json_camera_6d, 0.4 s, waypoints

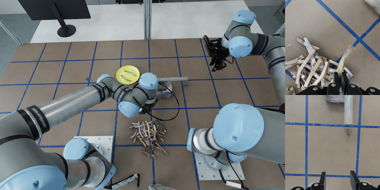R 405 -161 871, 0 49 87, -7 -87 49, 42. L 31 92 873, 3 49 87, 76 -58 30, 9. Camera 975, -3 -49 -87
{"right": {"position": [0.405, -0.161, 0.871], "rotation": [-0.998, 0.057, -0.032, -0.065, -0.871, 0.487], "gripper": 0.042}, "left": {"position": [0.031, 0.092, 0.873], "rotation": [-0.649, -0.652, 0.392, 0.760, -0.576, 0.302], "gripper": 0.009}}

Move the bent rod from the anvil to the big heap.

{"right": {"position": [0.405, -0.161, 0.871], "rotation": [-0.998, 0.059, -0.032, -0.067, -0.868, 0.492], "gripper": 0.042}, "left": {"position": [0.001, 0.193, 0.908], "rotation": [-0.396, -0.792, 0.465, 0.918, -0.357, 0.174], "gripper": 0.000}}
